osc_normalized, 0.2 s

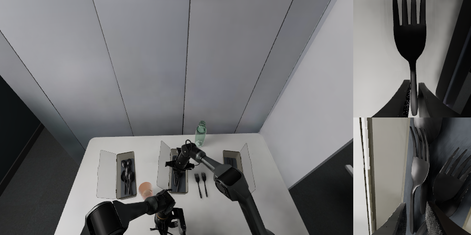R 386 10 41, -5 28 -96, 3 -96 -28, 20. L 112 95 56, -19 14 -97, -97 -17 17, 6. Camera -62 36 976, 68 -4 -73, -5 -100 1

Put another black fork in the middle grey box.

[-0.004, 0.007, 0.012, 0.011, 0.013, -0.010, 0.53, 0.009, -0.001, 0.007, 0.000, 0.000, 0.000, 1.00]
